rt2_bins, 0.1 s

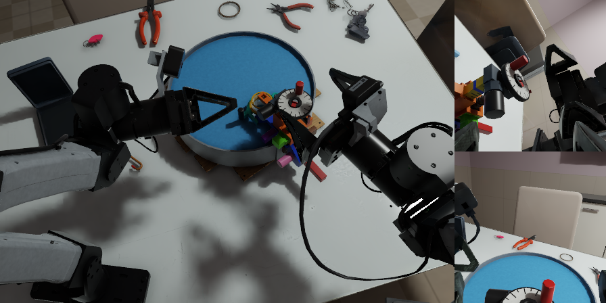R 270 -43 239, 68 73 9, 72 -69 10, 97. L 266 86 208, 31 -95 -5, -49 -20 85, 66. Camera -88 -1 737, 46 12 -88, 13 -99 -7

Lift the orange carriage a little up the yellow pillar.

0 127 128 115 125 134 127 1 128 128 128 128 128 128 86
